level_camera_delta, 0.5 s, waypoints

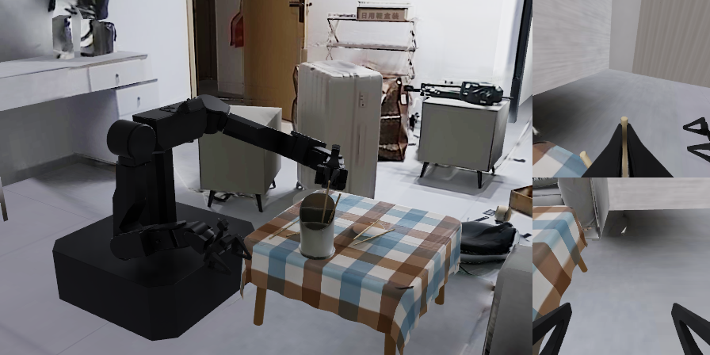R -84 805 1453, 78 36 -51, -55 3 -83, 99. L 196 609 1606, -20 -5 -98, -97 -11 20, 4. Base. Camera 845, 0 34 94, 100 0 0

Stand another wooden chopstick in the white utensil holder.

R500500500 L499508500500500500496 B500500500
